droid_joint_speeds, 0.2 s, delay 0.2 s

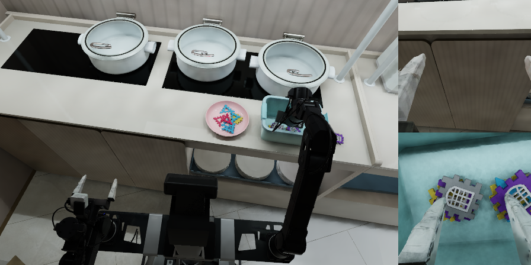R joints -4 127 -105 44 -1 10, 473 -362 52, 39 -4 -92, -22 -97 -5, 61. L joints -1 2 1 -1 -1 2, 134 330 112, 100 -1 -6, -1 -100 -6, 99. Camera -120 -27 894, 52 3 -85, 8 -100 1

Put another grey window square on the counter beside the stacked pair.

[0.13, 0.20, -0.26, 0.30, -0.16, 0.44, 0.41, 0.00, 0.00, 0.00, 0.00, 0.00, 0.00, 0.00]
